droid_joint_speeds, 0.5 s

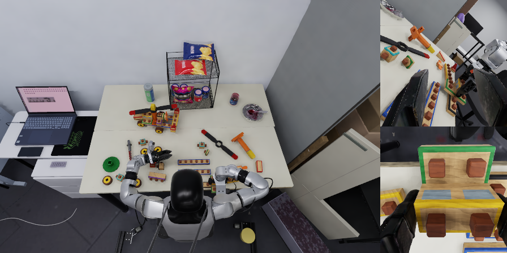R joints -56 -78 66 -30 -26 -34 68, 175 -161 47, 0 0 -100, -2 100 0, 63. L joints -32 51 -15 16 -72 38 -68, 300 96 158, 22 -97 8, -74 -11 66, 45. Camera -157 8 1169, 53 -2 -85, -1 -100 2

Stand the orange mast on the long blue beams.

[-0.12, -0.10, -0.05, -0.07, 0.20, 0.00, 0.09, 0.07, -0.31, 0.33, -0.12, -0.28, 0.26, 0.16, 0.04, 0.45]
